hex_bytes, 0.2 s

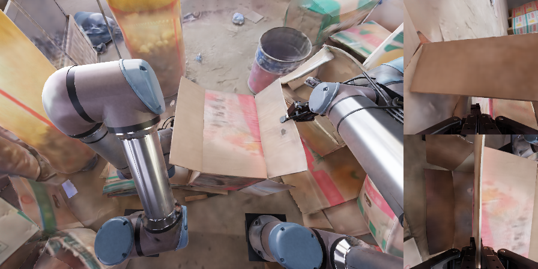R 307 550 318, -60 80 3, -79 -60 5, 4. L 16 734 387, 71 50 49, 45 -86 22, 0. Camera 945, -1 91 42, 100 1 0

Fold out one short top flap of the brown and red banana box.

800800800800800800FF97FF82C88C800800800FF7
